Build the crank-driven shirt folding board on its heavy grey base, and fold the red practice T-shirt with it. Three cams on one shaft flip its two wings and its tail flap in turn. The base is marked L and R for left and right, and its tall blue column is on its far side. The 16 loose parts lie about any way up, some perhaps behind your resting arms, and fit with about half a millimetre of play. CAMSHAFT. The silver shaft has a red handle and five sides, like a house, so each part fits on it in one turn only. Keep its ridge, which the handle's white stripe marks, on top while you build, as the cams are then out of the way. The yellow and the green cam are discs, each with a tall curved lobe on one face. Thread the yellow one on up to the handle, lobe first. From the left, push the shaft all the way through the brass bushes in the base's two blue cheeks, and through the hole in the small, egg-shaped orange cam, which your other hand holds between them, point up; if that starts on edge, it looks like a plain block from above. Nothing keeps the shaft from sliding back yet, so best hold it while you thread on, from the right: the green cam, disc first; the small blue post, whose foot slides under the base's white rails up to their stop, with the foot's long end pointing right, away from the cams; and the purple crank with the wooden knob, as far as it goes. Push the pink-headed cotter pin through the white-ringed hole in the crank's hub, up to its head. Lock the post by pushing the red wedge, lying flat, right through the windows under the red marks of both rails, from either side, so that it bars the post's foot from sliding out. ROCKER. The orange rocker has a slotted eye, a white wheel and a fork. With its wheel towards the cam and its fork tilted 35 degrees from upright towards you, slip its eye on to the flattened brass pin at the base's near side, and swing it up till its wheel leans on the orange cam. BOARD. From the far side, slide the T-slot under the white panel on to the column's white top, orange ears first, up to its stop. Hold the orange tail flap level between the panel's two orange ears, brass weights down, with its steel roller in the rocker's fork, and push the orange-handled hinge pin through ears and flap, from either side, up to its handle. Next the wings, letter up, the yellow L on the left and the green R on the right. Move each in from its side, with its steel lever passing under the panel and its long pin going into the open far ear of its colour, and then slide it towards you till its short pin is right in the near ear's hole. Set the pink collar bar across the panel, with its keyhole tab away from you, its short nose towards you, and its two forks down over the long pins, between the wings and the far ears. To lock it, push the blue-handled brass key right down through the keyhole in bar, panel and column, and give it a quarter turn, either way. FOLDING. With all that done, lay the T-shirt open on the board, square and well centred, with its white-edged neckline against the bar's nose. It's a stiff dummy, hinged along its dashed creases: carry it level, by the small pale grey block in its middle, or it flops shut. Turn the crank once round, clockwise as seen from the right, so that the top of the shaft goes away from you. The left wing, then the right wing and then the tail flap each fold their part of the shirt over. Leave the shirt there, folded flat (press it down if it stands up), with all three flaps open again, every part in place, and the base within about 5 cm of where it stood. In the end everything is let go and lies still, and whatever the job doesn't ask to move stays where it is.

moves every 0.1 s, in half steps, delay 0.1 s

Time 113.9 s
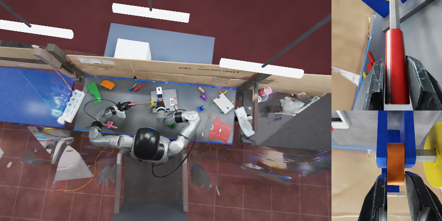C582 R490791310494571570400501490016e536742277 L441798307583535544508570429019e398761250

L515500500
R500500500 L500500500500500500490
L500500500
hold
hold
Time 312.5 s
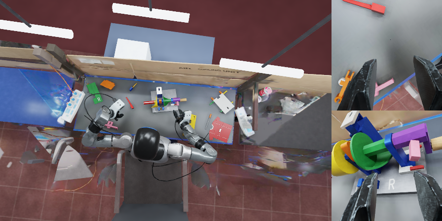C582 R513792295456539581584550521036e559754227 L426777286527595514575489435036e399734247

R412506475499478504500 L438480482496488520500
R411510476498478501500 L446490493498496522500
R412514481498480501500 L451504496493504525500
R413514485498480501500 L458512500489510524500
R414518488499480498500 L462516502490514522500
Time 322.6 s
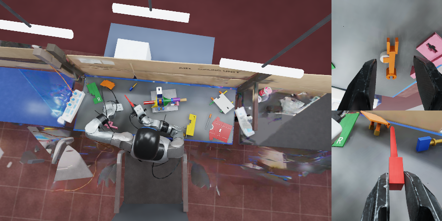C582 R444795305437527572577522559014e517786258 L401804290473596488535498406036e400741260

R557418491513514548490e541522445
R570418489514514546490
R577428487510512538490
R575438484507512533490
R576452482504512528490
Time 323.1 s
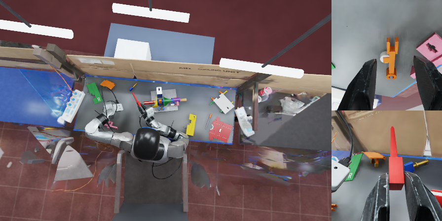C582 R459782303441504580575540553014e527789247 L401804290473596488535498406036e400741260

R548466487503506520490
R550474485501506513490
R559482482497506510490e537490452
R579486477493510510490e549482439
R553486484495506509490
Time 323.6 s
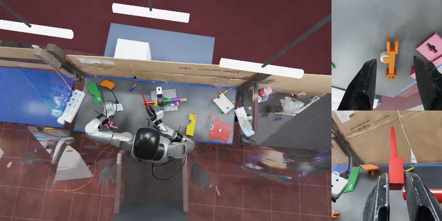C582 R473778300447500585575547547014e537786238 L401804290473596488535498406036e400741260

R550488485495506503490
R559498482492506498490
R578506477487510494490
R551498483492506500490
R549504483491506495490
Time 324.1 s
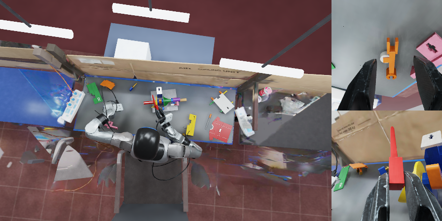C582 R487779297452507588579546539014e546779229 L401804290473596488535498406036e400741260

R557516481489508488490
R571528477485510481490
R567528478485512479490
R567536478484512475490
R553530484487510480490
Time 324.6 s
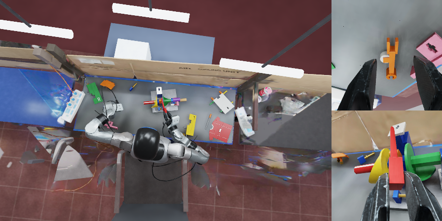C582 R501785292461523589588537529014e553769223 L401804290473596488535498406036e400741260

R553536484488510476490
R555546483485512471490
R544544484487510473490
R539544486489508474490
R535550485489508474490
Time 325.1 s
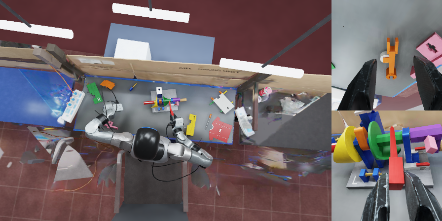C582 R510793289473535590595524519014e556762220 L401804290473596488535498406036e400741260

R538554482487508471490
R523538484488504482490
R523536486488506482490
R517534486490504485490
R517536486492504485490
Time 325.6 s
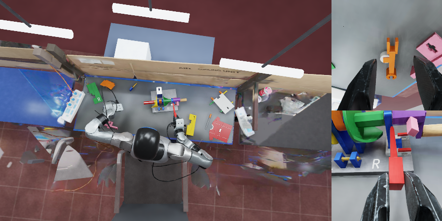C582 R516801288484544588599510513014e555762219 L401804290473596488535498406036e400741260

R514530487493502488490
R512526489493502488490
R512524489493500490490
R509522490493500490490
R511522491493502490490
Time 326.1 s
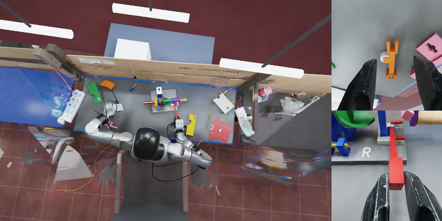C582 R517804287487547588599505512014e555763219 L401804290473596488535498406035e400741260

R511520491495502490490
R507516490496500493490
R505512491495500494490
R503510490
R503508490
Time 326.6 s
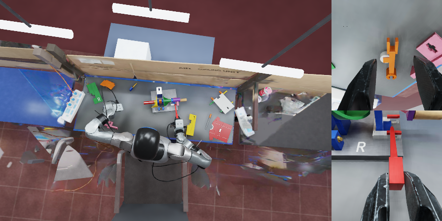C582 R518806286490548587599501511014e555764219 L401804290473596488535498406035e400741260

R502506492
R502506492
R502506492
R502506492
R502506492
R502506492
R500504494
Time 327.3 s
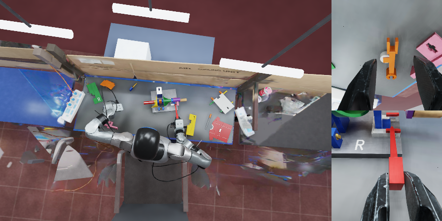C582 R518806286490549587599500511014e555764219 L401804290473596488535498406035e400741260

R499502496
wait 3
R500506500
R501508502498500499490
R501512504497500497490
R503512503495502496490
R501514502492502498490
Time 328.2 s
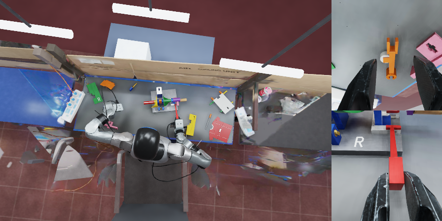C582 R518808286490551586599500511014e554764219 L401804290473596488535498406035e400741260

R501512502494502498490
R501508504
R500504506
R502504507
R502502509
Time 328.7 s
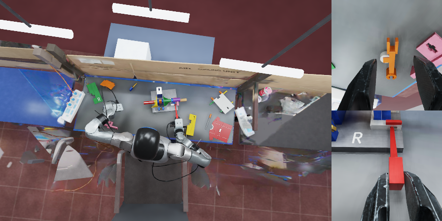C582 R518809287491553585599499511014e554766220 L401804290473596488535498406035e400741260

R502502509
R502500509
R501500511
R502498515
R501498519
